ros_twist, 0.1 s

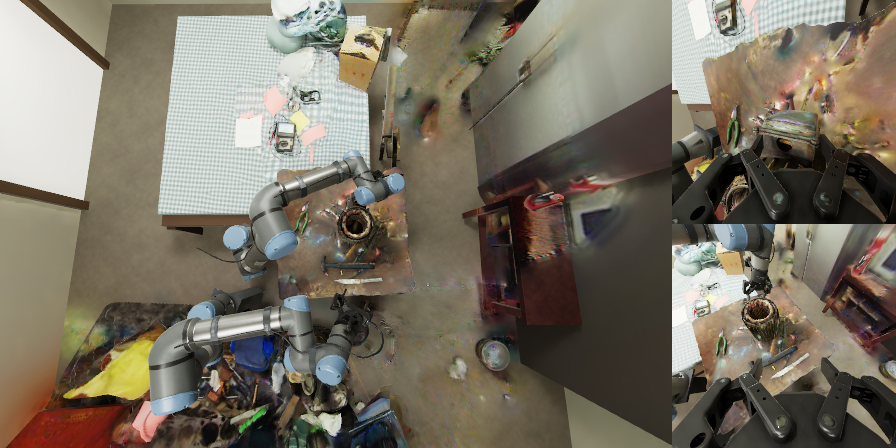R 595 156 423, 9 61 -78, 99 -14 0, 87. L 486 580 161, -35 -11 -93, 88 29 -37, 84. Camera 480 245 1391, -5 14 -99, 94 35 0

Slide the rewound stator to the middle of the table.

right_twist: {linear: {x: 0.000, y: 0.000, z: 0.000}, angular: {x: 0.00, y: 0.00, z: 0.00}}
right_gripper: {position: 0.088}
left_twist: {linear: {x: 0.017, y: -0.004, z: -0.003}, angular: {x: 0.02, y: -0.06, z: 0.00}}
left_gripper: {position: 0.083}
